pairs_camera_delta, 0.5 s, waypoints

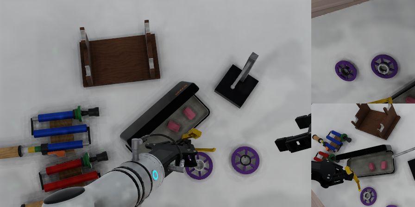R 219 46 775, -60 22 77, 63 -47 62, 62. L 48 71 840, 42 -19 89, -91 -11 41, 4. Camera 924, 0 -26 -97

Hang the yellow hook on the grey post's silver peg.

R: position x=+0 y=+0 z=+0 | L: position x=+15 y=-35 z=+10 rotation rx=+17.8 ry=-3.7 rz=+18.8 grip=-4
